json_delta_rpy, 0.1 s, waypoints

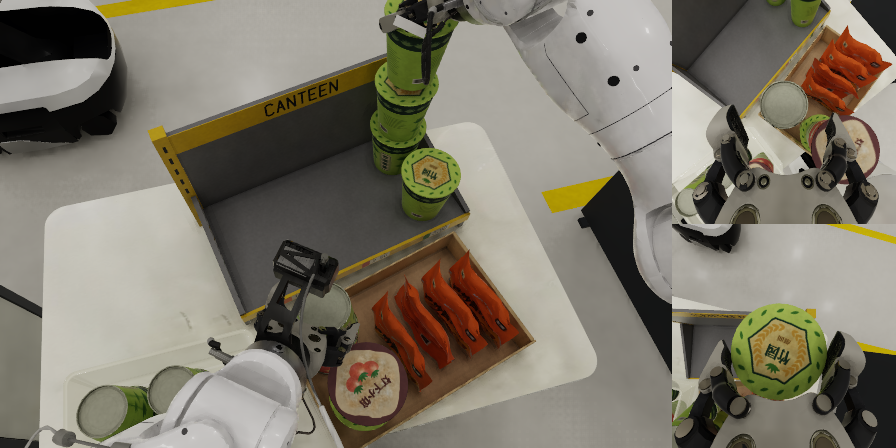R 720 -213 428, 69 15 -71, 20 -98 0, 115. L 380 33 279, 55 -46 -70, -64 -76 0, 103. Camera 196 63 897, 44 -13 -89, -28 -96 0

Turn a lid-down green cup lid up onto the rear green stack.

{"right": {"position": {"x": 5.1, "y": 1.2, "z": -21.5}, "rotation": {"roll": 0.0, "pitch": 0.2, "yaw": -0.4}, "grip": 0.59}, "left": {"position": {"x": 11.9, "y": -12.2, "z": -26.6}, "rotation": {"roll": 0.0, "pitch": 0.4, "yaw": -0.1}}}
